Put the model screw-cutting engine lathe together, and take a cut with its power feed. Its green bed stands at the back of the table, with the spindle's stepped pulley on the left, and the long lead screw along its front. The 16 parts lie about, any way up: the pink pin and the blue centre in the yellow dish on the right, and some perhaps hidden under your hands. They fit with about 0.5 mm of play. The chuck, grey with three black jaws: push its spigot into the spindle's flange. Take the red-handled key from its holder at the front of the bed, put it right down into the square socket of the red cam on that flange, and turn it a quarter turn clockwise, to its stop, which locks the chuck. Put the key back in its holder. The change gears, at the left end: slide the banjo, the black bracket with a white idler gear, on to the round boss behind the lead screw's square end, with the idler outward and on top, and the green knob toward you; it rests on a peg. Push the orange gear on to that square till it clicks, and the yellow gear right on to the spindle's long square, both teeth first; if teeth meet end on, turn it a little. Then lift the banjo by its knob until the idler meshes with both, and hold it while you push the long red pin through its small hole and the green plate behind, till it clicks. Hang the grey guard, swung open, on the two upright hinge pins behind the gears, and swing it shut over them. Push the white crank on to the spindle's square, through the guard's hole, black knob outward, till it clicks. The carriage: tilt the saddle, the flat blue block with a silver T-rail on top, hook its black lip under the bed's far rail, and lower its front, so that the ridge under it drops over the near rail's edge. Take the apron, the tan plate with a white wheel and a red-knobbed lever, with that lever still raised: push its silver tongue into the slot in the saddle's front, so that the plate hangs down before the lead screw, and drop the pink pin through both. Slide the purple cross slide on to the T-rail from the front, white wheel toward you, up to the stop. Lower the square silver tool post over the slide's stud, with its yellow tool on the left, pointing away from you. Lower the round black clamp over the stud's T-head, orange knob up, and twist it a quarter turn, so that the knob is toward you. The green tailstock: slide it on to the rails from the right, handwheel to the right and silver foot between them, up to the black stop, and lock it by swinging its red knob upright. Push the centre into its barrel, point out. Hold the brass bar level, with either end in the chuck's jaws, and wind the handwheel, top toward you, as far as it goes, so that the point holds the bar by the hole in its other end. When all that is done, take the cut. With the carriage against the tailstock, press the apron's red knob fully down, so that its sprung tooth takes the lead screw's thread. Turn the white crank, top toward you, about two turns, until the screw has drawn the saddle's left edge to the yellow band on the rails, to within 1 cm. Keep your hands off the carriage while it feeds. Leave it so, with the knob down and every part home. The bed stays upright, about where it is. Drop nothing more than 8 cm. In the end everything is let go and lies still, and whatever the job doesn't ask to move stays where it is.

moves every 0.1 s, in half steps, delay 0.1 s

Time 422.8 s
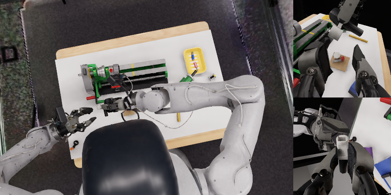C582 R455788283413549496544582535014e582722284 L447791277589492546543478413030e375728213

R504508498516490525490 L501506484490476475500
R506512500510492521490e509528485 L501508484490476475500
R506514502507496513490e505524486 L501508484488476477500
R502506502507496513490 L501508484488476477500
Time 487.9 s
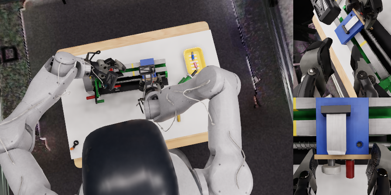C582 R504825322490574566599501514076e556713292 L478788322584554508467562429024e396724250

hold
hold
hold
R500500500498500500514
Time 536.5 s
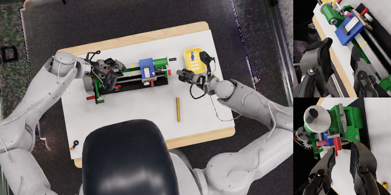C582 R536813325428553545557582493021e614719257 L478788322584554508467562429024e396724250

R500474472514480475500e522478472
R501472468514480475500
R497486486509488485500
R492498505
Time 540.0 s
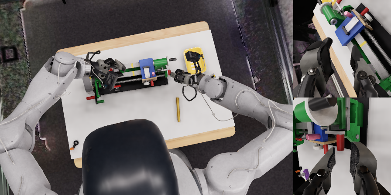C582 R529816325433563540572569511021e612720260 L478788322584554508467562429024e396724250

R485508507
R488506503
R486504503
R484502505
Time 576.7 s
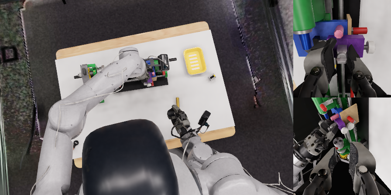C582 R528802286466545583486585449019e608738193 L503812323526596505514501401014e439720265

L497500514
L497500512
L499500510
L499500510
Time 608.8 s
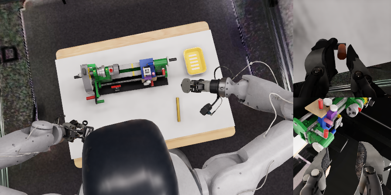C582 R538791309410541515456415470041e613695265 L431815262541590513482522404012e368696221

L545476544509472491490
L539480533507480491490
L537482533505480492490
L545478544507472493490
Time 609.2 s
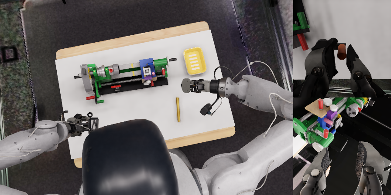C582 R538791309410541515456415470041e613695265 L439811271542587526501528404012e369698222

L540482531504480494490e503518508
L540486527502478494490e505522510
L545482540505468492490
L538486525502482494490
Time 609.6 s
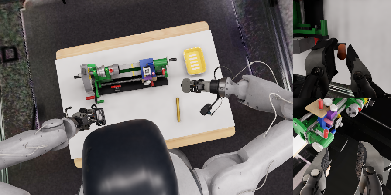C582 R538791309410541515456415470041e613695265 L446807279539584538521532408012e370701225

L538486523502480496490
L545484540502468496490
L540486521500482494490
L538488523500480496490
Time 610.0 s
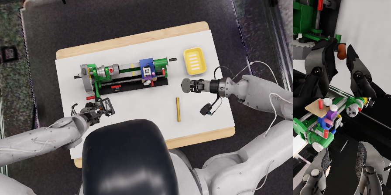C582 R538791309410541515456415470041e613695265 L453804286534582546538533414012e374705232

L543486538500468496490
L563482543499466492490
L559486543496464494490
L559486543496464494490
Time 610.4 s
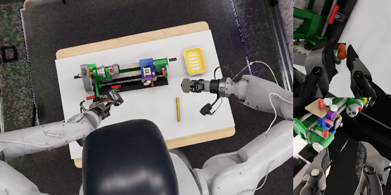C582 R538791309410541515456415470041e613695265 L461801294524582553559531425012e380710240

L559484541496466494490e557546543
L559486541495466494490e561548539
L559488541493464491490
L561488543493464491490
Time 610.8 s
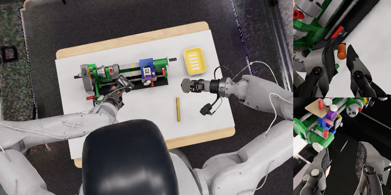C582 R538791309410541515456415470041e613695265 L472799302512583555578526443012e392718249

L559488543491464493490
L561490541489464493490
L561490541491464491490e581540521
L561492541489466491490e582562503
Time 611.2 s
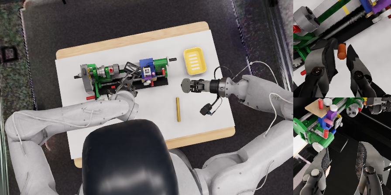C582 R538791309410541515456415470041e613695265 L483797311502586551591519464012e408724257

L561496537485466489490
L561496537485464487490
L561496537485464487490
L562498533483464487490
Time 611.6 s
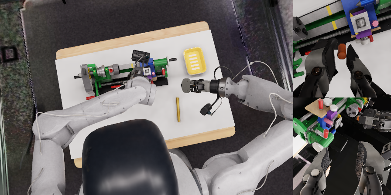C582 R538791309410541515456415470041e613695265 L495795319496590542599511487012e426734257

L558498531483466489490
L537500517489480491490
L531500515491484493490
L529502518488482495490
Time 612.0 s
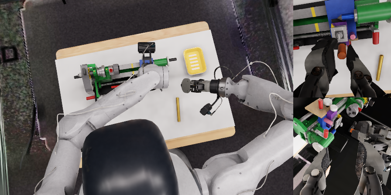C582 R538791309410541515456415470041e613695265 L504795325495594533600504505012e444736256

L533496517490482495490
L523496516492484495490
L513506509496492496490
L504512504
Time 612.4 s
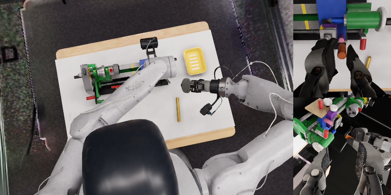C582 R538791309410541515456415470041e613695265 L510795328495596527599501516012e455732257

L500516498
L502516496
L502516498
L502516498498498500490
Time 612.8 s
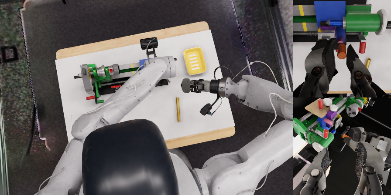C582 R538791309410541515456415470041e613695265 L510797328495596527599501516012e457732256

L502512498
L502506498
hold
hold
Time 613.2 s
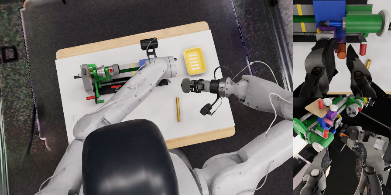C582 R538791309410541515456415470041e613695265 L510799328495596526599501517012e458733255

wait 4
L500502498
L498502496500498500490
L498504496
L498506498
L498508500
L498510502
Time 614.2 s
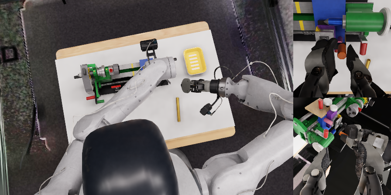C582 R538791309410541515456415470041e613695265 L510800327495596526598501518012e458733255

L500510500
L500508498
L500508498
L500508500
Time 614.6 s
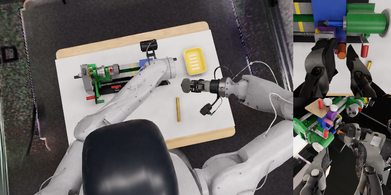C582 R538791309410541515456415470041e613695265 L510802327494596526598501518012e458734254

L500508500
L500508500
L500506500
L500506500
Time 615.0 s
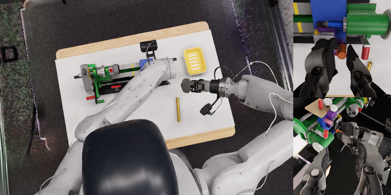C582 R538791309410541515456415470041e613695265 L510804327494596526598501518012e459734254

L500506500
L500506500
hold
L500500500
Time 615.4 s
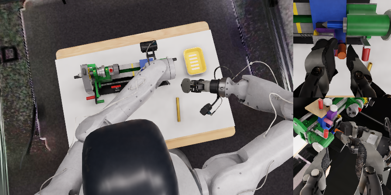C582 R538791309410541515456415470041e613695265 L510804327494596526598501518012e459734254

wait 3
L500500496500516500490
L501500492500530500490
L499500492502536500490
L499500490502536500490
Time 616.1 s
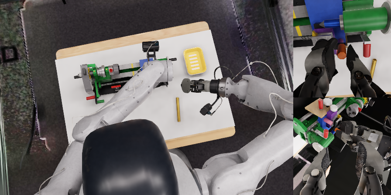C582 R538791309410541515456415470041e613695265 L510804326499597526600501504012e456736254

L499500490500536500490
L497500492500536500490
L497500492502536500490
L497500492502536502490
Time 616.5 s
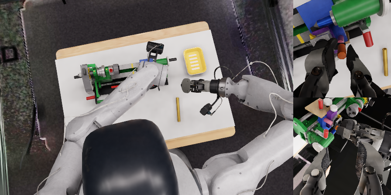C582 R538791309410541515456415470041e613695265 L510805324506597526597500476012e448738254

L495500492502536502490e465490513
L495500492500536500490e465488515
L492498495502536502490
L492498495502534500490
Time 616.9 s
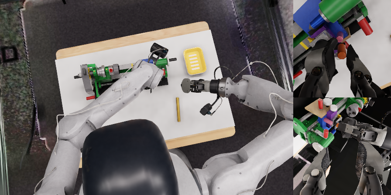C582 R538791309410541515456415470041e613695265 L509805322512597523587500451012e442737256

L493500493500536500490
L492500495500536500490
L490500495502534500490
L490500495502534500490e477482512
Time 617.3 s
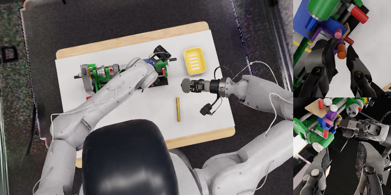C582 R538791309410541515456415470041e613695265 L508805321518596519571500430012e437736257

L490500497502536502490e479478514
L488500499502536502490
L490498499502536500490
L490498499502536500490
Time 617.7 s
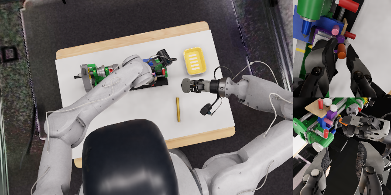C582 R538791309410541515456415470041e613695265 L507805319523596513549501413012e434733259

L490500501502534500490
L490500501500534500490
L490498503500534500490
L490498503502534500490
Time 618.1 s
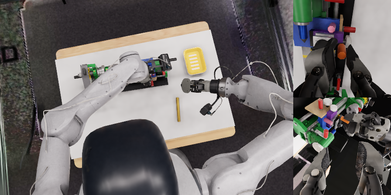C582 R538791309410541515456415470041e613695265 L505805318526596507524500403012e432730260

L494500504502520500490
L498500506
L500500504
L500500504
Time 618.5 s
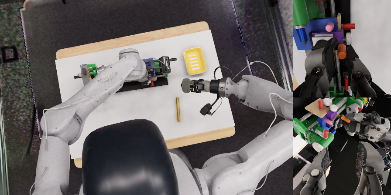C582 R538791309410541515456415470041e613695265 L504805318527596504512500401012e432729261

L500500504
L500500504
L500500504
L500500504
R500500500500500500485 L498500504502498502514
R500500500500500500485 L498500504502498502508
R500500500500500500491 L498500502502500500505
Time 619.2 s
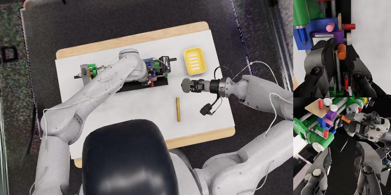C582 R538791309410541515456415470031e613695265 L504805319526596504513501401017e432729261

hold
hold
hold
hold
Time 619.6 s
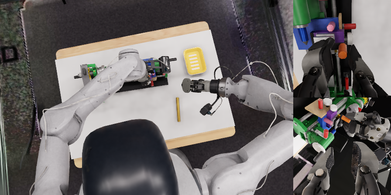C582 R538791309410541515456415470026e613696265 L504804319526596505513501401020e432729261

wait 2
R486524501496514502500 L498492500
R472546500492530505500 L496484500
R469550483487534509500 L496480502
R474542480485532511500e505546490 L496476504
R479534482487532513500e507546487 L496476502
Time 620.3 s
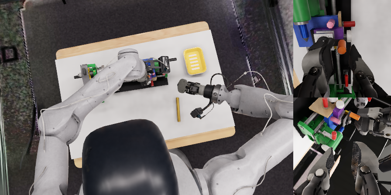C582 R534798309413539531455412483026e612701266 L503802318526596505513501401020e430728261

R487528485489536515500 L496478504
R491528481487534513500 L494480502
R490526479487532515500 L492480497498498498500
R489520481487530515500 L492482497498498496500
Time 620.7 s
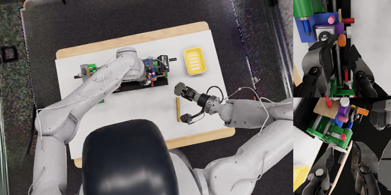C582 R533803308420533550462408501026e612709264 L502799318526596504513501401020e428727262

R490520479487530515500e499542488 L492482497498498494500
R491516481487532517500e499544484 L490484495
R497518482487534517500 L490484495500500496500
R498518480487532515500 L491488493499498492500e472492498
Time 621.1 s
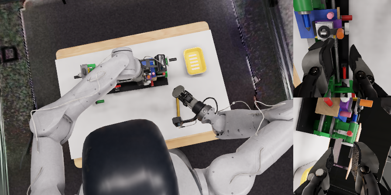C582 R533807306431529566475405516026e611717263 L500795317529596504514500401020e424727261

R491516481485530517500 L489490489497496490500e466494495
R493514481485530517500e497538482 L483492489497498492500
R493512483485530517500e500540476 L487492487497498490500
R501512484485532517500 L487494487497496488500
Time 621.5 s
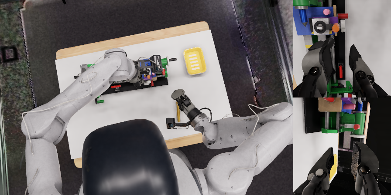C582 R532809303444529578491405529026e609724262 L497794315535593502515497401020e417727260

R499512484485530517500 L485496485497496488500
R495512484483530517500 L485494485497496488500
R495510486483530517500e498532474 L487494485495496488500
R495508488483528517500e503532466 L487494487495496488500
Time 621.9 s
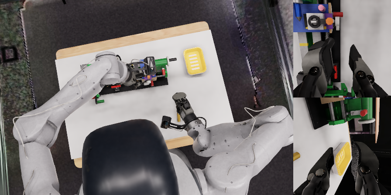C582 R534812301460533586510409539026e608730260 L494793312543590501518493402020e411729256

R503510486483530517500 L485494487497498488500
R505510486483532517500 L485494485497498488500
R497508486481530516500 L487494485497496488500
R497508488481528516500 L487494485497496488500
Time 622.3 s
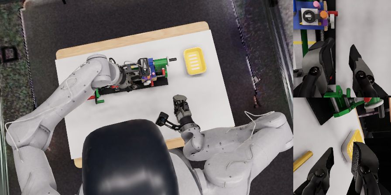C582 R535814299476540588529416546026e607735255 L492792309551586500519489402020e405730252

R499508490481528516500 L485494485497496488500
R501508488479530516500 L485494485495496488500
R501508488479530516500 L485494485495498488500
R501508490479528516500 L487494487497498488500
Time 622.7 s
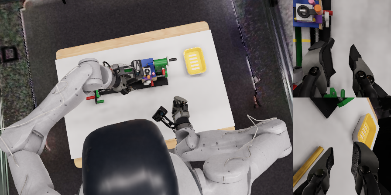C582 R536816297489551586548427549026e607739250 L489791306558581499520485403020e399732247

R501508490479528516500 L485494487497496488500
R501506492479528514500 L485494485497496488500
R501506490477528514500 L485494485497496490500
R499504492477528516500 L487494485495496490500
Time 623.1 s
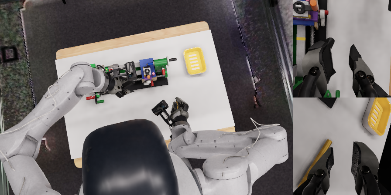C582 R537818295501563577565441548026e607743245 L486790303565576499521481404020e395732243

R498504494477528516500e496516476 L487492487497496488500
R500506494477526514500 L485494487497496488500
R500506494477526514500 L485494485497498488500
R500504496477526514500 L485494487497498488500
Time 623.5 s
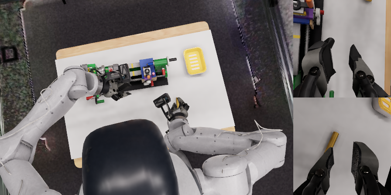C582 R538820293508577564579456543026e606745242 L483789300571570499522477405020e391733238

R500504498477526514500e492518475 L485494487497496488500
R500506498475526514500e490522469 L485494487495496488500
R502508494473526514500 L485494485495496490500
R502508496475524514500 L485494487497496490500
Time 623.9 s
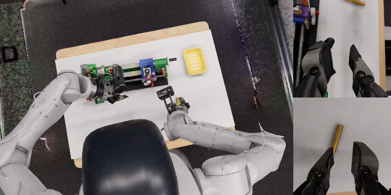C582 R538821291510588547590472534026e605748239 L480788297577564499521472406020e387734233

R504506500475524514500 L485494487497496488500
R504506498473524512500e485520487 L485494487497496488500
R504506502473524512500e481522486 L485494487497496488500e483490483
R500510498471524514500 L485494487497498488500e483488485
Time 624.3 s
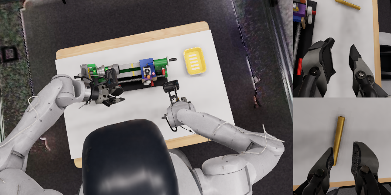C582 R539823290508596527596486522026e603750238 L477786294582557500522469407020e384734229

R504508500471522512500 L483496485497498490500
R504506504473522512500 L485496487497496490500
R504506504473522512500 L485496485495496490500
R502512504485514507500 L489496491497498492500
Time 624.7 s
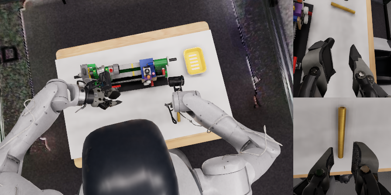C582 R540824289502600504600498509026e601752239 L474786291586550500521465409020e382732225

R499514508 L492496495498498494500
R496516500e501494512 L494498498
R496516498e505492514 L494498496498498498500
R504514500 L496496496498500496500e492488501
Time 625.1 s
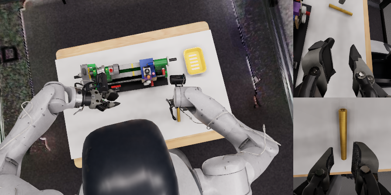C582 R539827289499600500600501504026e600752240 L473785289588547501521463410020e380732223

R502514500 L494496498e492488501
R500512500 L494500500500500498500
R496506496
R496502496
